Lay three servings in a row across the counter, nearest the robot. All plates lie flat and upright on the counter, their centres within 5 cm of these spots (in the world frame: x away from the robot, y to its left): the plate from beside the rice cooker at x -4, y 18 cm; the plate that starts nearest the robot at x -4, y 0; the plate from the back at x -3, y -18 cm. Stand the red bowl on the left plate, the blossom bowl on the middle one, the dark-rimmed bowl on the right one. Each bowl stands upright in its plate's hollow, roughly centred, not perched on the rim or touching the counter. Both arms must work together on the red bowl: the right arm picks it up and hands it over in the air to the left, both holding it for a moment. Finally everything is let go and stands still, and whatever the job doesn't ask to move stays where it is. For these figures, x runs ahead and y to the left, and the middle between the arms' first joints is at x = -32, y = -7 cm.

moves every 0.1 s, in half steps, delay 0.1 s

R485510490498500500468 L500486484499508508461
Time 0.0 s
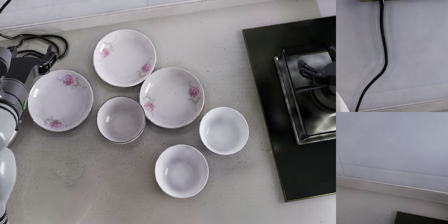C572 R575691341467561572591501541066e591676244 L434688344497558581600502502066e436673235

R472520481496498500468 L502474468498518518461
R457532471492496499480 L500486452497522522474
R456536466490496499500 L499508441495522524492e454496450
R452536466486492498500e508500483 L497534445495520524500e462500435
R454536466484492498500e521494492 L494548453497522524500
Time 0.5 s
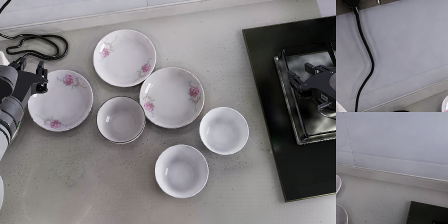C572 R566697335465565567590503544034e587678242 L436686334502560580597519484027e429672229

R461532469482490496500 L495556455495522524500
R460534467480490496500 L497556459495522524500
R455532468480488496500 L499556462497522524500
R455532468478488495500e517488530 L497558461497522524500
R466524478476488495500e527478544 L497558459495522524500
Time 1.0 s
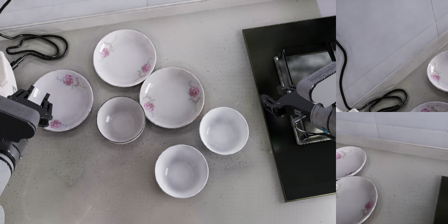C572 R554707326461577551585509551034e589677245 L436699324505562578584540463027e425673213

R482516486479486493500 L497556459495524524500
R489506493481488494500 L497556461495522524500
R491504495482488496500 L496550465496518520500
R496500500488492497500 L497534475498514514500
R496500498486492496500 L496526481498516518500
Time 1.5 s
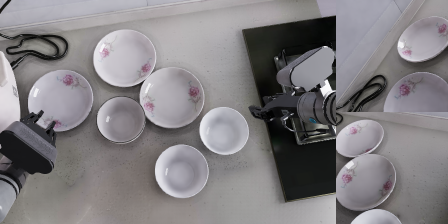C572 R549710322460586531580516557034e593671257 L436712315507566575564554446027e423671202

R495502495482490498500 L498526482495522524500
R496500500488494499500 L497516488496514514500
R496500500490494497500 L497508494498514514500
R493504495486492496500 L501508494497522522500
R493502495486492496500 L501510494497524526500
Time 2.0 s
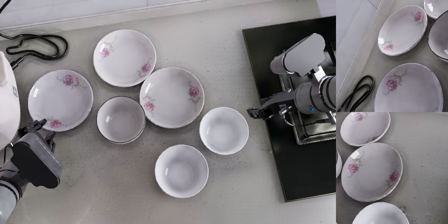C572 R548712321461590517577522560034e593666265 L436717312508569572545562435027e419667201

R493502495488494499500e507476525 L498508496497524526500
R492504497494494499500e510484515 L499510494497524524500
R494504499496498498500 L497510494497524524500
R496502498 L499510494497524524500
L498506496497522524500
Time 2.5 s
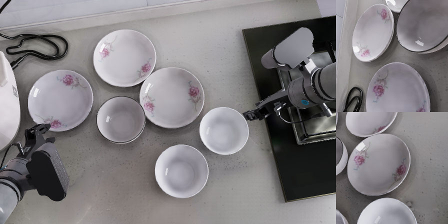C572 R546713320462592508575526561034e593663270 L436720310508573568515567427027e413663203

L499508494497520522500
L501508494497522522500
L500504498499514512500
Re510496499
Re510496499
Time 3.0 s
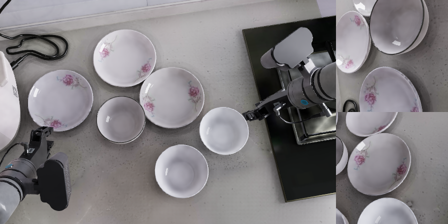C572 R546713320462592508575526561034e593662270 L436721309507575565493566425027e410660206

hold
hold
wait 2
R494514499 L503514508
R486530498 L504528519
R478544495 L509532529
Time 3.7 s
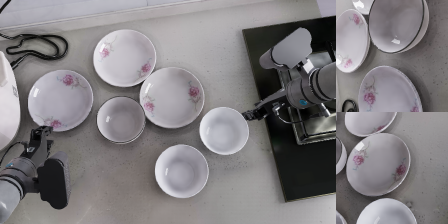C572 R545714320462592509575525561034e594662270 L436723310506576565492566425027e410660207

R476548497 L509532539
R480540498 L510524537
R484532500 L510514531
R488522501 L508508521
R492516499 L506504515
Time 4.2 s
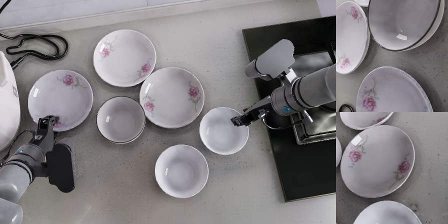C572 R541724320462592508575525561034e591666267 L437730318506575565493566425027e413664214

R496508500500498502466 L503504508500500500474
R496504500500498502466 L503502504500500500474
R498498500500500500480 L504498500500500500487
R500494500 L504490500
R500474498 L508470503
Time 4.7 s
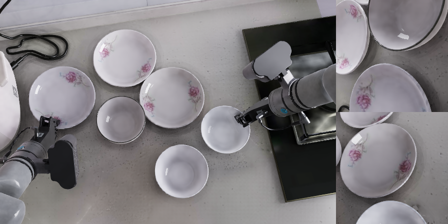C572 R541725320462592508575526562004e590666267 L437731319506576565492565424004e413664216

R500456500 L509454505
R500448504 L507444507
R500450502 L503446504
R498462502 L500460504
R498474502 L500472504
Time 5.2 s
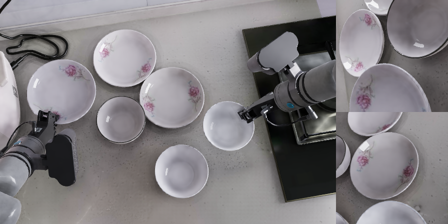C572 R541715319462592508575526561004e591663270 L439720320506576565493565424004e411661218

R500486502 L498486502
R500492502 L500490504
R498496502 L500494504
R498496502 L502494504
L500494504
L500494504
L500494504
L500494504
L500494504
L500494504
L502496502
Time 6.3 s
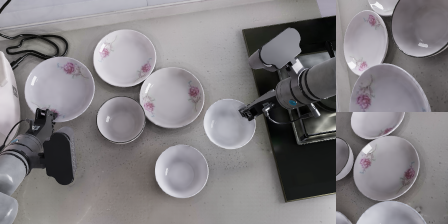C572 R541713320462592508574526562004e591662272 L439718320506576565492565425004e410660218

hold
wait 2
R482486496 L498502482
R466470494 L497504461
R447464490 L491512441498504500497
R437466486500496502497 L492514433498508500497
